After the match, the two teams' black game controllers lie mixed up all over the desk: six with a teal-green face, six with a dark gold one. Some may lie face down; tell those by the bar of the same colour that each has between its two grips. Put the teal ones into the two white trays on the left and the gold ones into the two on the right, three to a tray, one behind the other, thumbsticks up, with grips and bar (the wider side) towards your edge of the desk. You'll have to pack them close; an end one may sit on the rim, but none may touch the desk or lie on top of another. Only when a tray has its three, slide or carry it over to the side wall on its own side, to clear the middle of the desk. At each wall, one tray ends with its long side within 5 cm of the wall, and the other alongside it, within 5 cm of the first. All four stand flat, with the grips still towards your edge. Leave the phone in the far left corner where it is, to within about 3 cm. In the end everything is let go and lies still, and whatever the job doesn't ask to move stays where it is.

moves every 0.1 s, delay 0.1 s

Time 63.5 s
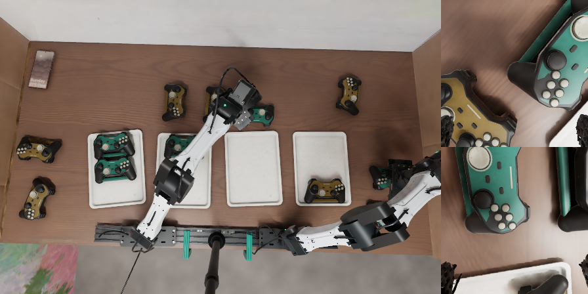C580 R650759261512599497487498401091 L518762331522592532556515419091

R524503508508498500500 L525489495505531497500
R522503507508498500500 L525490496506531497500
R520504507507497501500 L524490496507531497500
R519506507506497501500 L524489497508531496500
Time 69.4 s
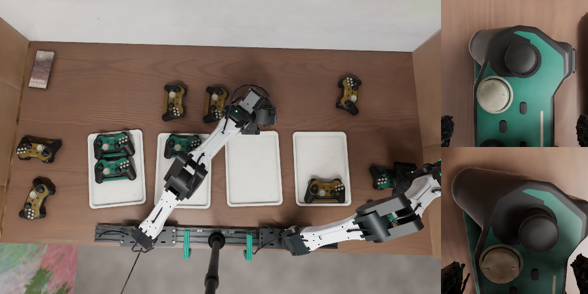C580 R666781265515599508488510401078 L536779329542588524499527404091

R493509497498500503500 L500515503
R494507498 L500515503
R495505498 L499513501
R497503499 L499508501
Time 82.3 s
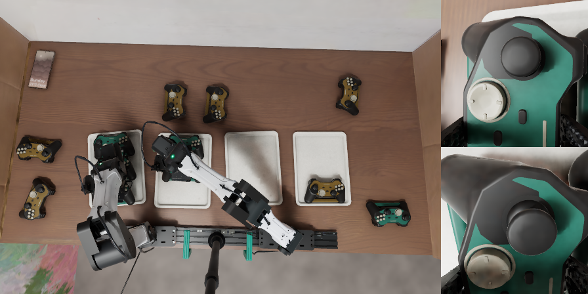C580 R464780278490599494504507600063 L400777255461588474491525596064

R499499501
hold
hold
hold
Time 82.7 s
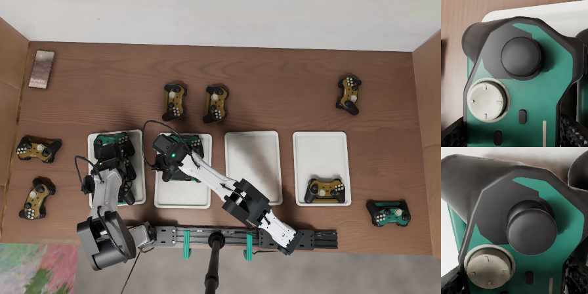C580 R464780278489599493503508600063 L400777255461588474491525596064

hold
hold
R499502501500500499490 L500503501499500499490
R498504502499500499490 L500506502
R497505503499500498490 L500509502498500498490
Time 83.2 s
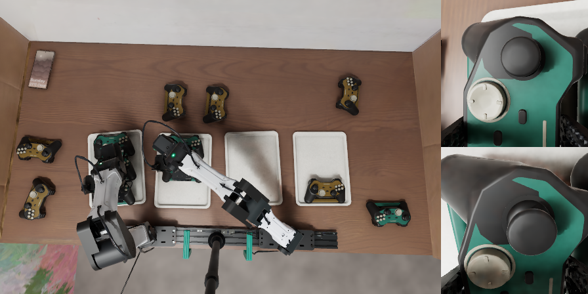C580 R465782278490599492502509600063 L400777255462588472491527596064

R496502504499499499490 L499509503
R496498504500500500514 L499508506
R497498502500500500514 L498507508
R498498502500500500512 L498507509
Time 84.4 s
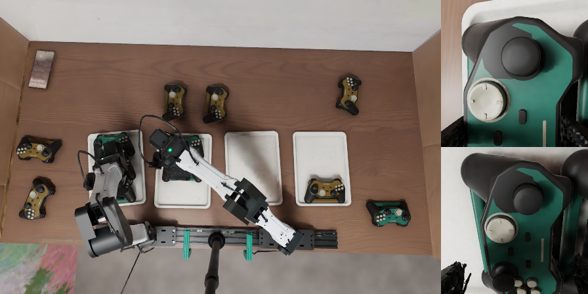C580 R466771279493599488504512599076 L400782257463588470491529595077

R514468532505521507515 L501500503
R519474535504526507508 L502489504
R521476534503527507500 L503478505
R522479532502527506500 L504466506
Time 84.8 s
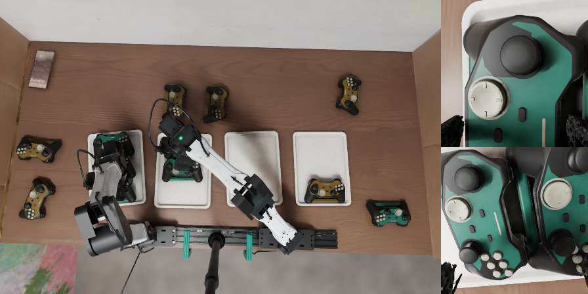C580 R472767291486599493525510596091 L400780258464588468491530595077

R523482530501527506500 L505459508503500501500
R523482529500527507500 L499457511505501501500
R523480530500527507500 L494459513506501500500
R522479530500527508500 L482469515506502499515
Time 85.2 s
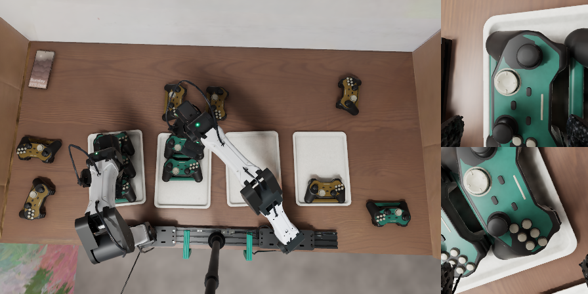C580 R480767302480598497549512586091 L401767261464588470491528596077

R521480530500527508500 L471478515506504498515
R521479529499527509500 L464486513505505497507
R521479529498527509500 L463491513504507496500
R520479530498527509500 L463495514503508495500
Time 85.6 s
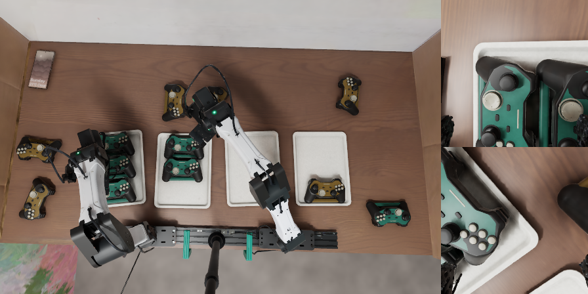C580 R489766313474597501569518570091 L390761267465591478490520598091

R518478532499527510500 L463496514503509495500
R515479533499526510500 L462497515503509495500
R514482531497526509500 L462497515504509495500
R512486529496525509500 L463497516504509495500
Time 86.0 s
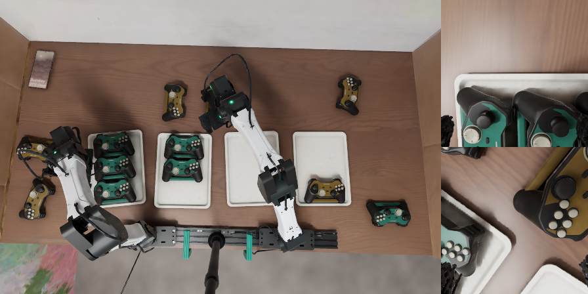C580 R496761323467594508583525550091 L377760272468593484494515599091

R512493525494524508500 L463497516504509495500
R511498520492522507500 L463498517505509496500
R510497519493521506500 L462499517506508496500
R509496517494519506500 L462499516506508496500
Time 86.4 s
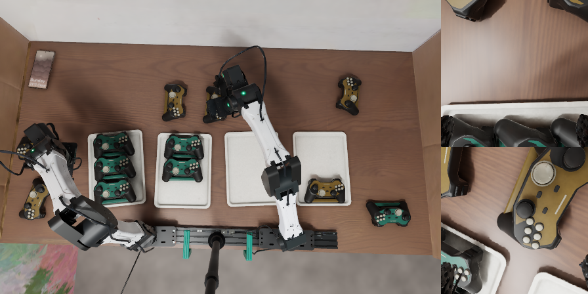C580 R501760331462592512590533530091 L364759278471595491499509600091

R509495517494518506500 L462499517506508496500
R508497515494517506500 L464500516505508496500
R508499514494516505500 L466501515505508496500
R506502511494513504500 L470501513504507496500
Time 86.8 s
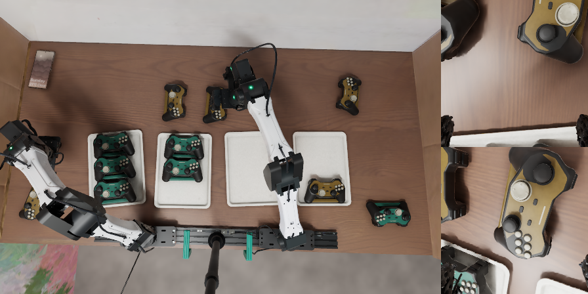C580 R505759336459590514591539513091 L350759285473596500504501600091

R504504510495511503500 L473501511504507496500
R502507507496509502500 L476501510504506496500
R501508505496507501500 L478502509504506497500
R501508503497505501500 L480502508504505497500
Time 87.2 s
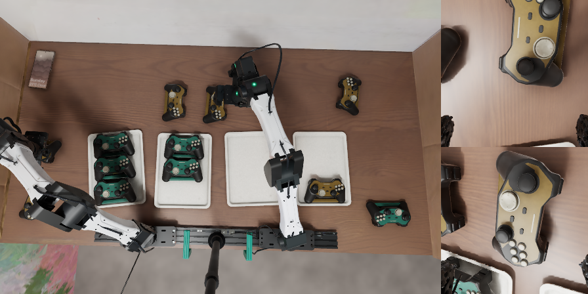C580 R506762339458590513591542505091 L341759289476597505507497600091

R500508503498504500500 L482503507503505497500
R501508502498503500500 L483503506503505497500
R501510502498503500500 L484504505502505497500
R501509502498503500500 L486505503502504498500
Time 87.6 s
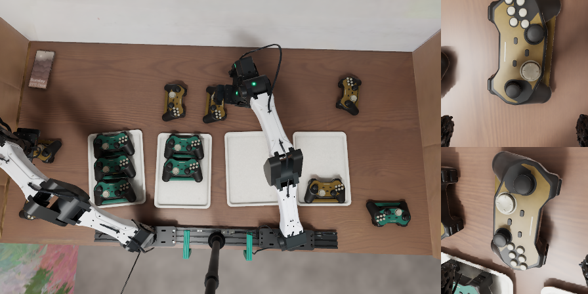C580 R506763339458590512591542503091 L335759292477597508510494599091

R501507501498503499500 L488507503502504498500
R501506500498503499500 L491508501501503498500
R501504500498502499500 L492509501501503498500
R501503500 L495507499500502498500
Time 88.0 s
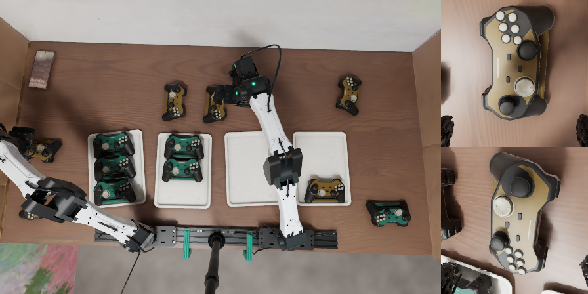C580 R506764339458590512591542503091 L331761294478597511511491599091

R501502501 L496507498
L496507498
R500498501 L497507497
L496508497
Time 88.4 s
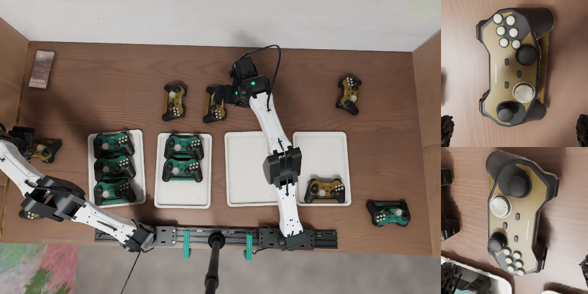C580 R506765339458590511591542501091 L330763294479597511511492599091

L496509497
L497508497
L498507497
L499506496
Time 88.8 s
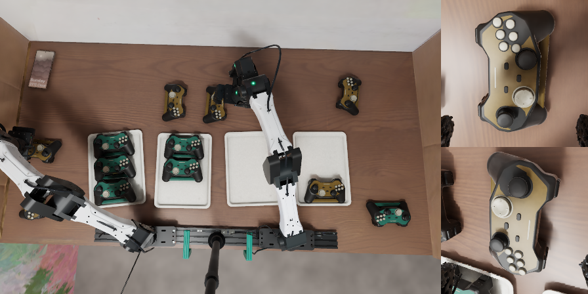C580 R506765339458590512591542500091 L329764295478597511511491599091

L500506496
L500506496
L500505496
L500505497
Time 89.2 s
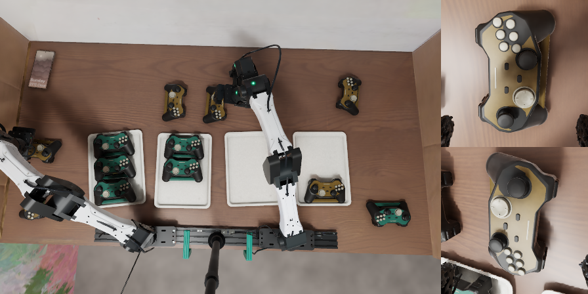C580 R506765339459590512591542500091 L329764294478597511511491599091

L501505498
L501505499
L501503499
L501502499
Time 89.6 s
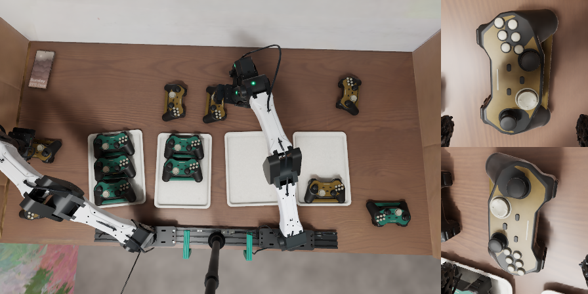C580 R506765339459590512591542500091 L329765294479597511512491599091

L501502499
L501501499
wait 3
R497506500500502500500 L499507500
R494511501500504501500 L497514501
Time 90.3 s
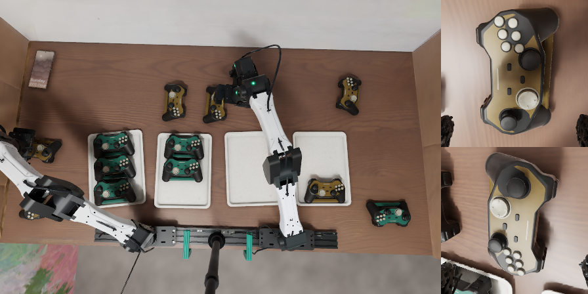C580 R506765340459590512591542500091 L329766294480597511513491599091

R492519500499507500500 L495520502
R490522495497508500500 L495523502
R488519495498508500500 L495523502
R488516495498507500500 L496521501
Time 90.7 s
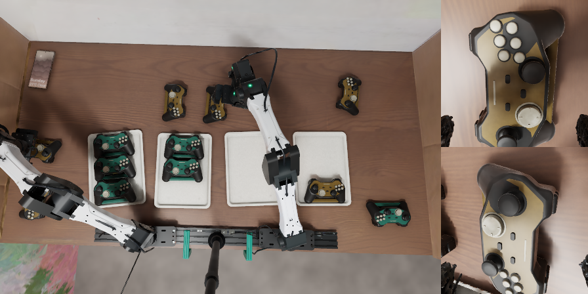C580 R503773342459590515590542495091 L327773295480597511512491599091

R491513496499506500500 L496518501
R492512498499504500500 L497516501
R494514496498503499500 L497514502
R494515498 L498513502
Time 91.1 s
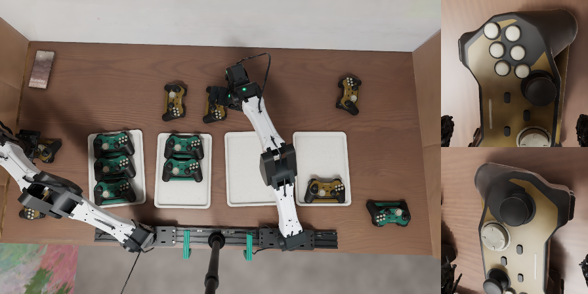C580 R500776342459589517590543491091 L326778295480597511512491599091

R495515497 L498509501
R496516497 L499507501500501500487
R495513498 L498506501501501500487
R495510499 L499506501500501500493
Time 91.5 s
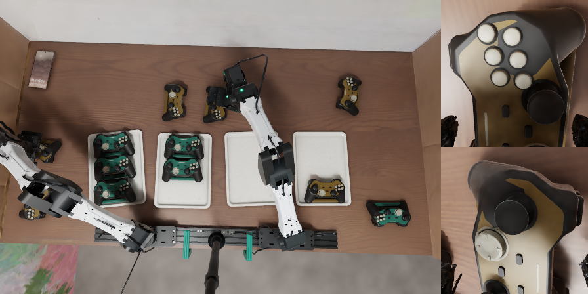C580 R499779342460590517590542490091 L325781295480597511512491599079

R495510499 L499506501
R495511499 L499506501
R495510499 L499503501
R495508500 L498500502
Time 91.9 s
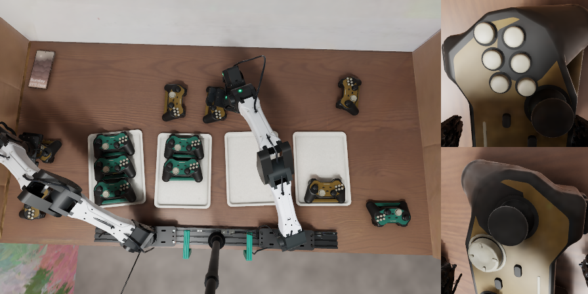C580 R498782342460590516590542490091 L325783295481598511513492599079

R496505499 L498499502
R497504499 L499499502
R497502499 L499499502
R497502499 L499499501
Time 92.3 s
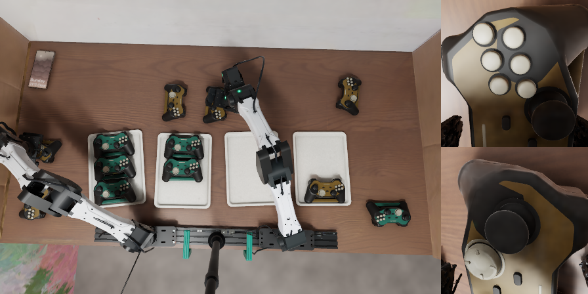C580 R498783342460590516590542490091 L325783295480597511513492599079

R497502499
R498502499
R500503499
R501503499
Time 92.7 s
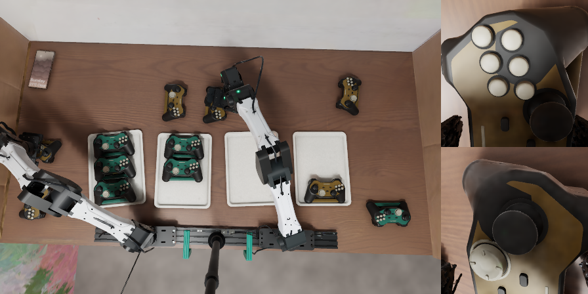C580 R497783342460590517590542490091 L325783295480597511513491599079

R501503499
R501503498
R501503498
R501503498
R501502498
hold
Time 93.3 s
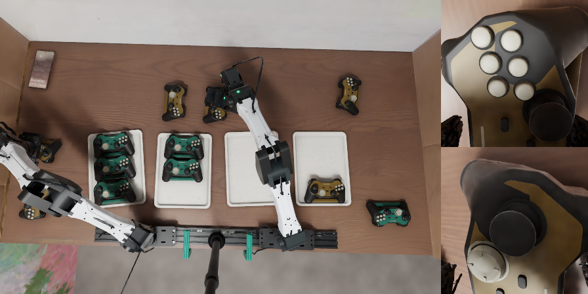C580 R497783342460590517590542490091 L325783295480597511513491599079

hold
hold
hold
R500499500500500500460 L500499501500500500460
R500499500500500500460 L500499501500500500460
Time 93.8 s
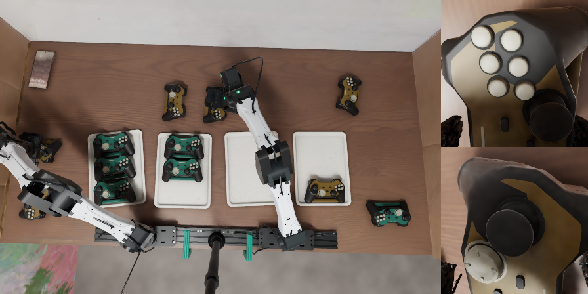C580 R497783342460590516590542489071 L325783295480597511513491599062

R500499500500500500460 L500499501501500500460
R500499500500500500460 L500499501501500500460
R500499500500500500460 L500499501500500500460
R500499500500500500460
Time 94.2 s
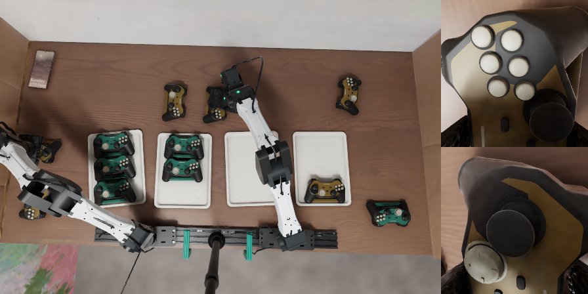C580 R497783342460590516590542489065 L325783295480597511513491599063

R502489497 L502488499
R503479494 L504478498
R505466490 L507464497
R507453487 L508451496
R506441489503500502490 L504439499503500504490
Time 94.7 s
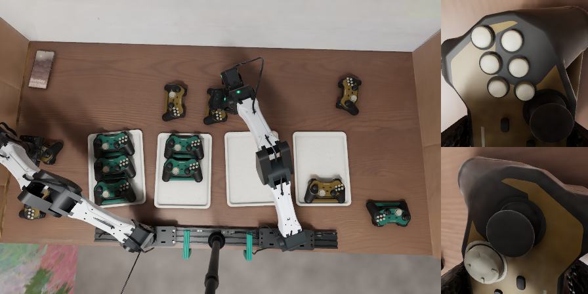C580 R499783339461591513591540488065 L328783293484598508513494599063

R505431494506500503490 L500429502505500507490
R508427494509497503490 L503424505506502509490
R512428493510495503490 L510427505505505509490
R522441490510489500490 L521441504503510508490
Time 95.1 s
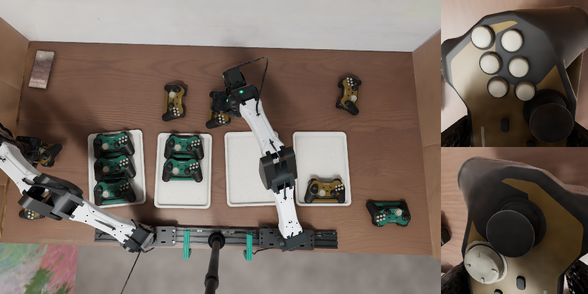C580 R501770333463592510592538488065 L332769290486599507513495599063

R532455487509485498490 L532457505501515506490
R539467487509481497490 L542472505499519503490
R541472487510479496490 L543480504498521503490
R540472487511477496490 L543481503498521503490
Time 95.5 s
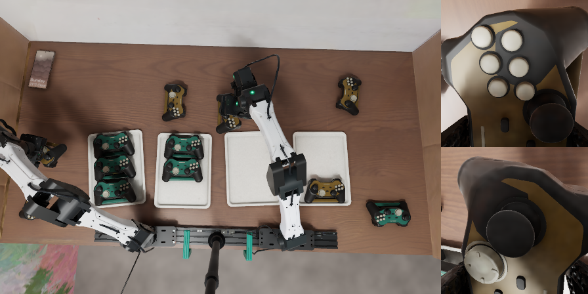C580 R512766327466594506594534500065 L345763290487599507529497596063

R539471486511475496490 L542479503499521504490
R539471486511475497490 L541478504500521504490
R539472486511475497490 L541479503500521504490
R539473485510475497490 L542481503499521503490
